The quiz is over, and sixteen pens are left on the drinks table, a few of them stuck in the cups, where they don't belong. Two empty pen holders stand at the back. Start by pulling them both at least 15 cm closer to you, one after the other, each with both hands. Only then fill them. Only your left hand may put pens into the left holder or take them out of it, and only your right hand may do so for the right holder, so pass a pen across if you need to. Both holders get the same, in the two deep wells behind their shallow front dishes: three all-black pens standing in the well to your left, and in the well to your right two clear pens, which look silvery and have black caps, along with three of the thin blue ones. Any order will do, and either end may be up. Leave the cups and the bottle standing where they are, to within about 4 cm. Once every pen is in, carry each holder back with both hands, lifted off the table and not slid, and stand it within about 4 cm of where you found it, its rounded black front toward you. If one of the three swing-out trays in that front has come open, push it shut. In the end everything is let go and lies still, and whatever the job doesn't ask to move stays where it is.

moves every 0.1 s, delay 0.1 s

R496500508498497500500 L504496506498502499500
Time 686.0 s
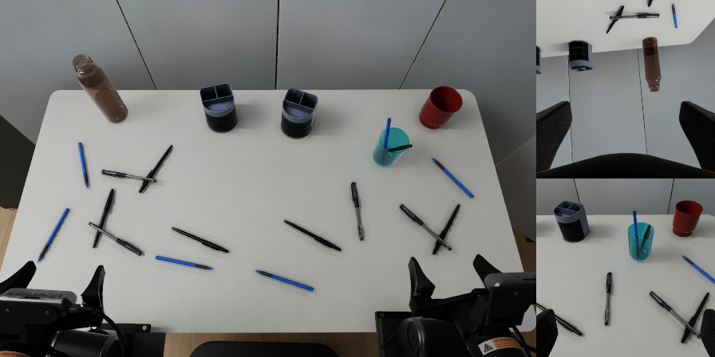C566 R572646281495551586600502504100 L423647277501547589400492505100

R492500517495494500500 L507491512497503497500
R486505527493491501500 L513491522494504495500
R481509534492488501500 L517490529493504493500
R482510530494489501500 L516492527494503494500
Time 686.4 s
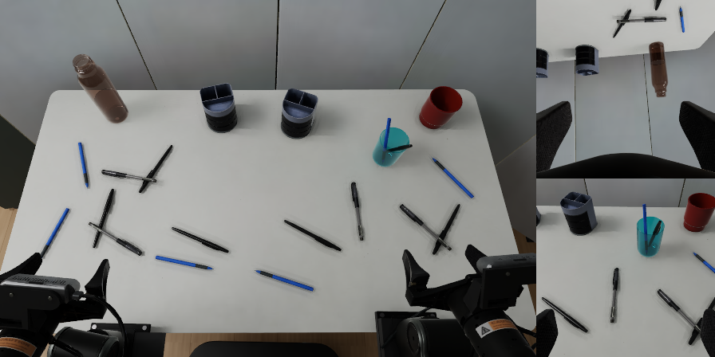C566 R569648286489557581599504510100 L426646281505552585401495509100

R479512529494489500500 L517495527493502494500
R477514530494489501500 L517498528492501495500
R474516532494489501500 L519499530491501494500
R480511524496492501500 L515498522494500495500
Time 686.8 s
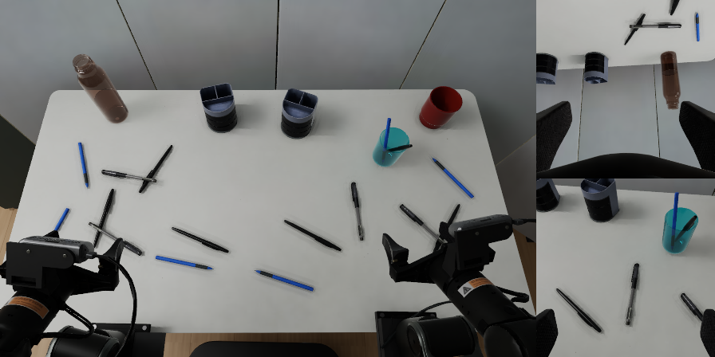C566 R562653296478564573597507522100 L431646289509561579401500512100

R479511523497492501500 L515500522494499496500
R476513525497493501500 L517502525493498496500
R471516528497491501500 L517504530491497497500
R479511521499494501500 L512501523495497498500
